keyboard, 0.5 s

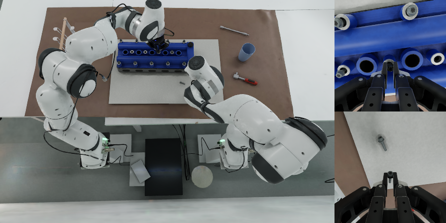R 209 1061 456, 26 96 7, 7 -10 99, 12. L -55 1034 689, 1 100 1, -99 0 15, 12. Camera 1149, 0 96 29, 100 0 0

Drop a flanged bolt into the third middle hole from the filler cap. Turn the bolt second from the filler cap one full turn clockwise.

R> a46 r33 w34 k1 q2 j11 x12 L> r2 z25
